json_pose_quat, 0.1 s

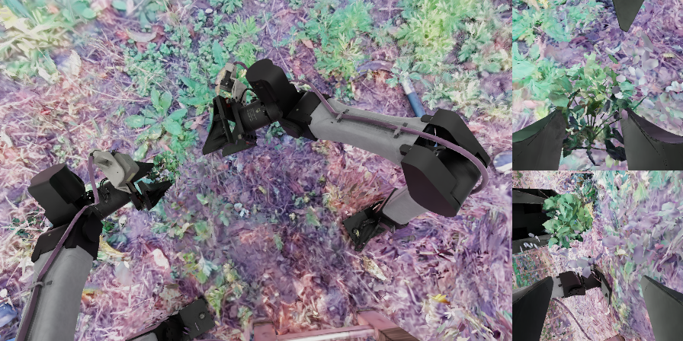R 330 2 325, 19 90 -38, -1 -39 -92, 87. L 335 136 322, 22 -91 -35, -96 -27 11, 50. Camera 145 -12 940, 16 -7 -99, -46 -89 -1
{"right": {"position": [0.330, 0.002, 0.325], "rotation": [0.551, -0.829, 0.055, -0.078], "gripper": 0.087}, "left": {"position": [0.335, 0.136, 0.322], "rotation": [0.379, 0.676, -0.469, 0.424], "gripper": 0.050}}

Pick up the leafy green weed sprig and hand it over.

{"right": {"position": [0.327, -0.033, 0.326], "rotation": [0.487, -0.866, 0.000, -0.110]}, "left": {"position": [0.353, 0.176, 0.329], "rotation": [0.337, 0.678, -0.481, 0.442], "gripper": 0.010}}
